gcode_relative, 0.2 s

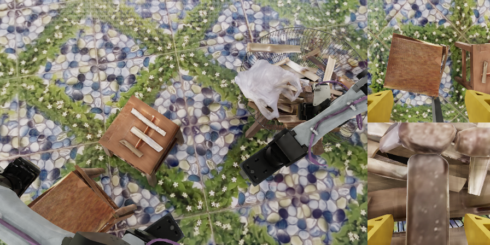R 57 -507 321, 32 -33 -89, -56 -82 10, 62. L 301 392 616, 28 10 -96, 35 -94 1, 64. Camera 25 86 1348, 24 -16 -96, -55 -83 0

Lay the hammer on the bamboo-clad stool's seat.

T1 G91 G1 X-0.2 Y0.1 Z0.4 A0.0 B0.0 C0.0 S62.2
T2 G91 G1 X0.0 Y0.0 Z0.0 A0.0 B0.0 C0.0 S63.9
